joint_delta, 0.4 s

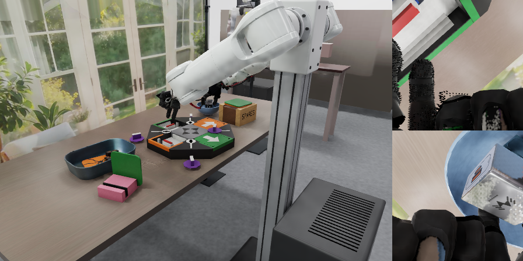R joints -31 -45 4 -40 -65 -27 -25, 587 -372 63, 0 0 -100, -87 -49 0, 39, tips -15 -127 197, -1 -165 193, 0 -131 118, 8 -123 102, 20 -127 101. L joints 33 -80 -6 -63 57 25 -30, 573 -36 78, -1 -1 -100, 99 -11 -1, 19, tips -25 146 188, -11 161 180, -19 132 96, -3 134 89, 8 132 78. Camera -325 938 550, 56 -73 -38, -79 -61 0

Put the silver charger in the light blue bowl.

R499500500500500501501461r500500500l500500500 L500500500500500500500501t500500500i500500500m500500500
